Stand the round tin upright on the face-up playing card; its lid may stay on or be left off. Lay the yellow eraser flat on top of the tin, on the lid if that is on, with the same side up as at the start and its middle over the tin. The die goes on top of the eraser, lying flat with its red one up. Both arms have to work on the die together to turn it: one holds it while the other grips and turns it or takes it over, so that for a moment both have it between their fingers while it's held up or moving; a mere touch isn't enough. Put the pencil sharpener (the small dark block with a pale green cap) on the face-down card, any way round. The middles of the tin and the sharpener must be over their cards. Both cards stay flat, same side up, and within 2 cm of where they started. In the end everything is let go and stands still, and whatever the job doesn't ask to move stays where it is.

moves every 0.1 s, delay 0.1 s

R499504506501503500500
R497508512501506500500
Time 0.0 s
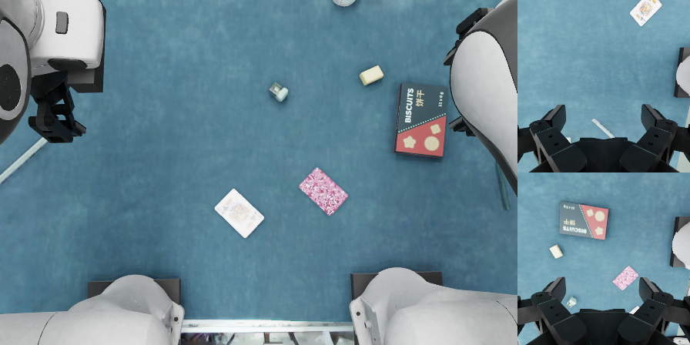C581 R569646298498600495500495400085e572558184 L443644295501600498502498400085e447559178

R494519529502515500500
R490531543501523499500
R485544560500531499500
R482553572499537500500
R481558580498540500500
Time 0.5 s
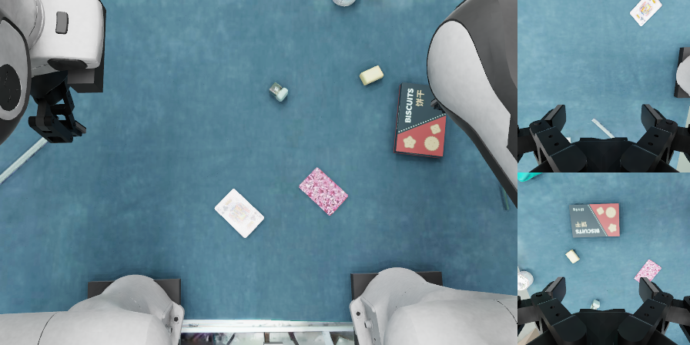C581 R567652309499600502478501403085e570555194 L443644295501600498502498400085e447559178

R480560585498541501500
R480561587497542501500
R480561589497542502500
R481561589497542501500
R483561590497542500500
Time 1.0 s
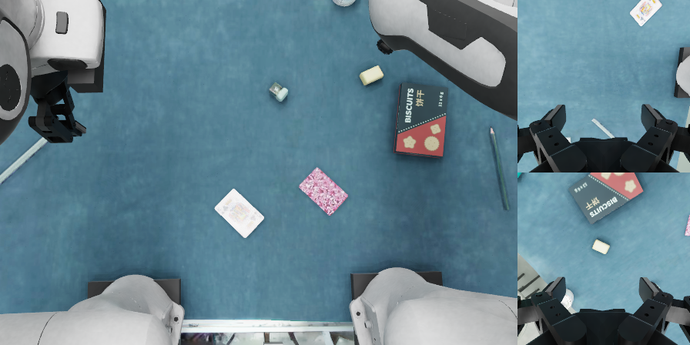C581 R560670336499600503433501426085e568552230 L443644295501600498502498400085e447559178

R483562590497542500500
R482562590498542500500
R482559585498539499500
R484555579498536499500
R488544563498527498500
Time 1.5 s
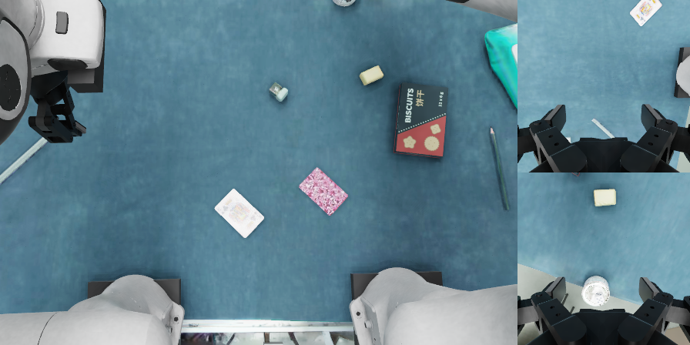C581 R553688364498600501405499469085e569564262 L443644295501600498502498400085e447559178

R493534548498520498500
R497522530498512498500
R500512517498507498500
R501506508498504498500
R501504504498503498500
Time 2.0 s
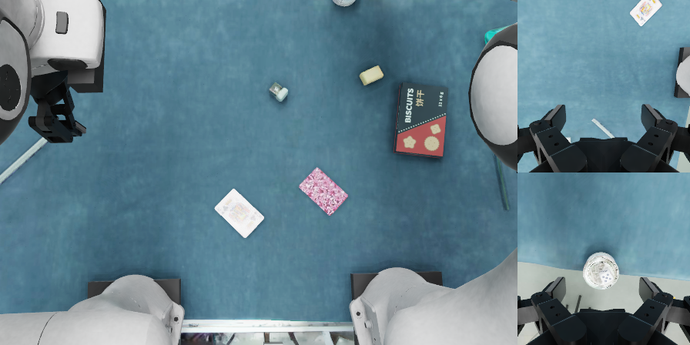C581 R550698378498600501401498489085e567575276 L443644295501600498502498400085e447559178

R501504502498502498500
R501505501498501498500
R501505500498501498500
R501506500498501498500
R501506500498501498500
R501506500498501498500
R501506500498501498500
R501506500498501498500
R501505500498501498500
R501504501
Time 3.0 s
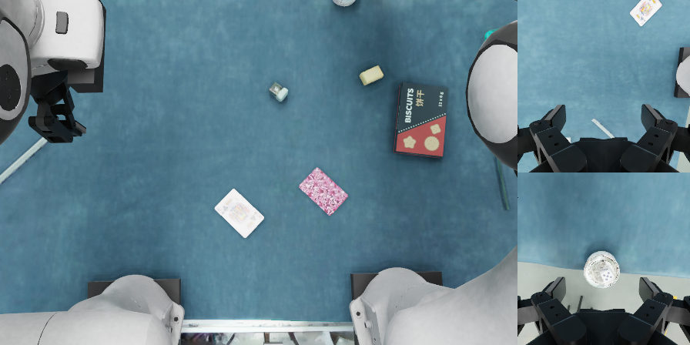C581 R550698378498600501400499490085e567575277 L443644295501600498502498400085e447559178

R501502501
hold
hold
hold
hold
hold
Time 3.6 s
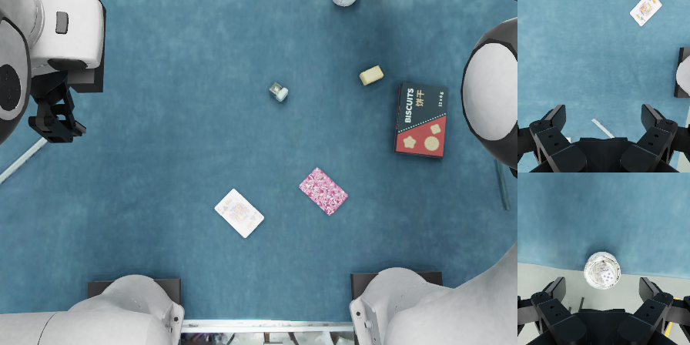C581 R550699379499600500400499491085e566576277 L443644295501600498502498400085e447559178

hold
hold
R500504501
R500508502
R499517503
R499525505
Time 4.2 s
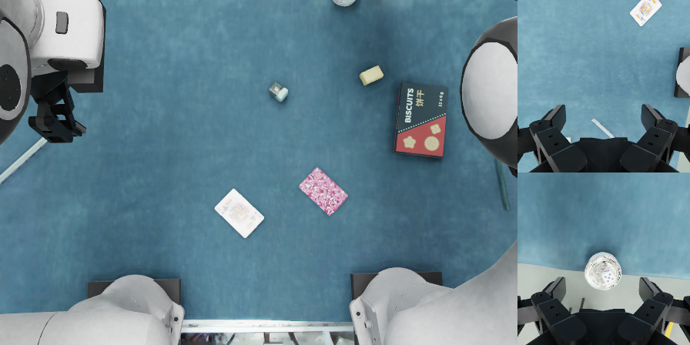C581 R551700379500600499400500491085e566577278 L443644295501600498502498400085e447559178

R499533506
R499539508
R499537509
R499534508
R499525508
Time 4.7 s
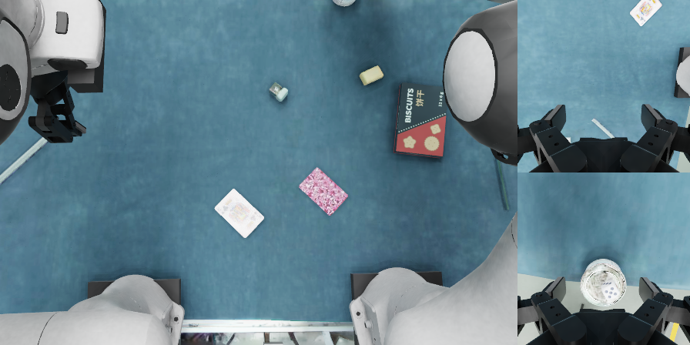C581 R551711378500600497400500491085e566582283 L443644295501600498502498400085e447559178

R499516508503500500500
R499508507503500500500
R499502507503500500500
R499500506503500501500
R499499506503500501500
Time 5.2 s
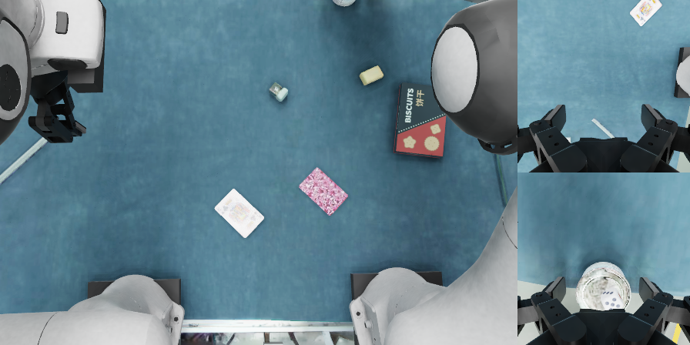C581 R551717379501600497400500490085e565586285 L443644295501600498502498400085e447559178

R499500505503500501500
R499500504503500501500
R499501504503500501500
R499501504503500501500
R499501504503500501500
R499501504503500501500
R499501504503500501500
R500501502
hold
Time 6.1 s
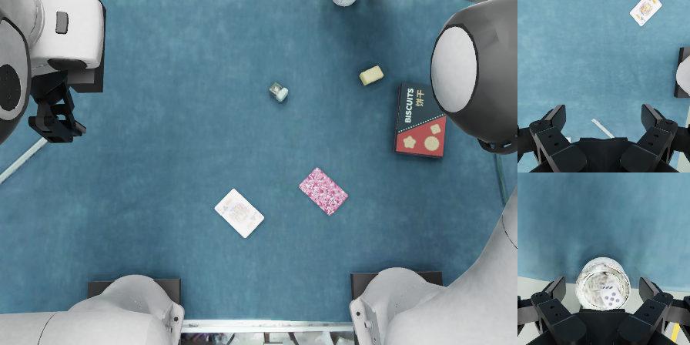C581 R550717380500600499400500490085e565586285 L443644295501600498502498400085e447559178

hold
R500499498
R500499498
R500499498
R500499497500500500460
R500499497500500500460
